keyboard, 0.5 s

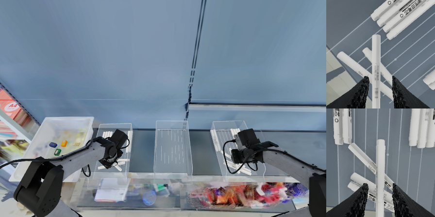R 372 837 376, -3 95 31, 100 1 6, 36. L -273 837 372, -24 94 25, 62 -5 78, 35. Camera 890, -1 76 65, 100 1 0

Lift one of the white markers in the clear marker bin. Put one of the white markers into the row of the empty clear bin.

R> f12 s3 k3 x1 L> a2 f14 s4 k2 j1
